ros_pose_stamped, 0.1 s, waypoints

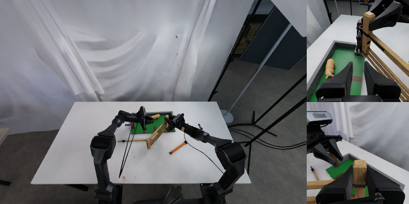R 419 -57 209, 68 70 -22, 72 -70 1, 22. L 424 58 176, 18 -85 -49, -98 -20 -1, 22. Camera -99 50 967, 66 -1 -75, -2 -100 -1
right_pose: {position: {x: 0.4186, y: -0.0567, z: 0.2094}, orientation: {x: -0.717, y: -0.306, z: -0.578, w: 0.242}}
right_gripper: {position: 0.0218}
left_pose: {position: {x: 0.4244, y: 0.0578, z: 0.1761}, orientation: {x: 0.668, y: -0.549, z: 0.391, w: 0.316}}
left_gripper: {position: 0.0220}

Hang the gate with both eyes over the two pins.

right_pose: {position: {x: 0.4255, y: -0.0553, z: 0.2198}, orientation: {x: -0.706, y: -0.293, z: -0.595, w: 0.246}}
right_gripper: {position: 0.0000}
left_pose: {position: {x: 0.4249, y: 0.0577, z: 0.1767}, orientation: {x: 0.666, y: -0.552, z: 0.393, w: 0.312}}
left_gripper: {position: 0.0218}
